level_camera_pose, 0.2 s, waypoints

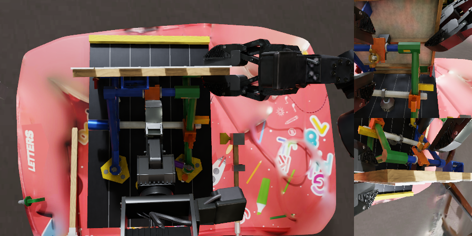R 114 673 183, -72 68 16, -3 -26 97, 15. L 10 661 92, -3 62 78, 2 78 -62, 47. Camera 858, 8 99 14, 100 -8 0
R529668296428568516497474597015 L503665273497562578502578438047

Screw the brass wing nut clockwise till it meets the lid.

R529668296428568516497474597000 L503666274497562578502578438025
